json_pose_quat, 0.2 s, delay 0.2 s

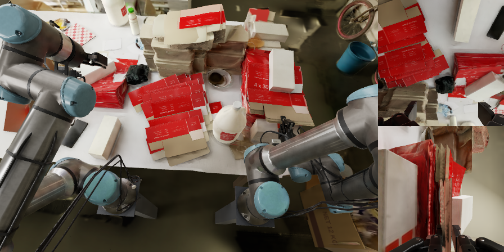R 410 -451 183, 98 0 -22, 22 0 98, 18. L 372 358 528, 48 -1 -87, -2 100 -2, 87. Camera -119 -7 1070, 46 2 -89, 7 -100 1
{"right": {"position": [0.410, -0.451, 0.183], "rotation": [0.440, 0.553, 0.552, 0.442], "gripper": 0.018}, "left": {"position": [0.372, 0.358, 0.528], "rotation": [0.250, -0.010, 0.968, -0.008], "gripper": 0.087}}

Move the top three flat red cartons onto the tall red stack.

{"right": {"position": [0.394, -0.453, 0.189], "rotation": [0.413, 0.558, 0.576, 0.432], "gripper": 0.048}}
